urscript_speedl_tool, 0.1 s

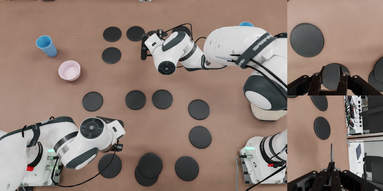R 60 895 678, -6 53 84, 7 -84 54, 5. L -170 954 108, -1 100 -5, 98 0 -17, 36. Camera 1032, -1 93 36, 100 2 0

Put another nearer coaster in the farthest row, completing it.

speedl(in_tool([-0.038, 0.078, 0.113, 0.02, 0.01, 0.10]), a=5) # right
rq_move(255) # right
speedl(in_tool([0.000, 0.000, 0.000, 0.00, 0.00, 0.00]), a=5) # left
rq_move(152) # left
